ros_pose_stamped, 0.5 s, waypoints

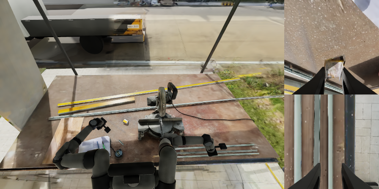R 194 -619 111, -1 -48 -88, -100 2 0, 25. L 480 335 125, 21 27 -94, -78 63 1, 21. Camera -119 -39 1187, 68 -3 -73, -6 -100 -1
right_pose: {position: {x: 0.1942, y: -0.6192, z: 0.1109}, orientation: {x: 0.678, y: -0.692, z: 0.170, w: 0.178}}
right_gripper: {position: 0.0255}
left_pose: {position: {x: 0.4796, y: 0.3347, z: 0.1246}, orientation: {x: -0.425, y: 0.888, z: 0.078, w: 0.155}}
left_gripper: {position: 0.0210}

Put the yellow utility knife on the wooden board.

right_pose: {position: {x: 0.1943, y: -0.6193, z: 0.1110}, orientation: {x: 0.678, y: -0.692, z: 0.170, w: 0.178}}
right_gripper: {position: 0.0260}
left_pose: {position: {x: 0.4574, y: 0.5413, z: 0.1558}, orientation: {x: -0.603, y: 0.778, z: 0.109, w: 0.138}}
left_gripper: {position: 0.0147}
